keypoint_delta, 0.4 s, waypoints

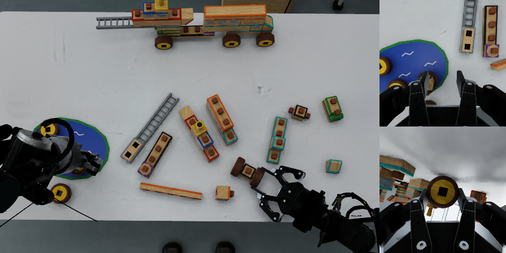R 180 972 121, -68 49 54, -47 27 -84, 51. L -240 871 170, 12 97 22, 87 1 -50, 45. Camera 1005, 0 97 26, 100 0 0

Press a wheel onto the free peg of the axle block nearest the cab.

R500501499481511465519488534 L500500500504500498496500503
